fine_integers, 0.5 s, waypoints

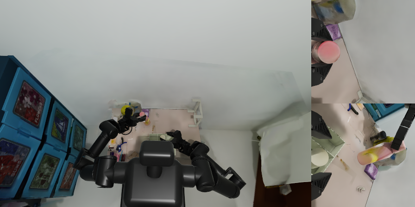R 326 -75 133, 48 62 -62, 67 -72 -19, 70. L 477 106 190, 60 -49 -64, -48 -85 20, 43. Camera -82 7 1464, 47 0 -88, 3 -100 2
32615,-7453,13291,-23340,-8056,-10011,6986,47710,10568,19023,24809,-5240,10610,4275

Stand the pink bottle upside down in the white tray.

33403,-8599,14938,-21286,-4488,-9707,7331,44981,9316,20096,21897,-2078,10113,0
